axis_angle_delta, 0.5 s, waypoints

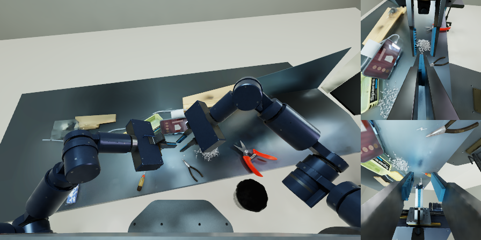R 423 -4 132, -22 60 -77, -94 -35 -1, 31. L 416 28 144, 26 -72 -65, -94 -35 1, 0. Base. Head 0 57. Camera 157 -1 720, 54 0 -84, 0 -100 0

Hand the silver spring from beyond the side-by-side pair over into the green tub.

right position: 1.4 -3.0 3.2; rotation: -0.20 -0.51 0.84 10.4; gripper: 3.4
left position: 0.0 1.0 4.5; rotation: -0.41 -0.91 -0.06 0.5
base: 0.0 0.0 0.0
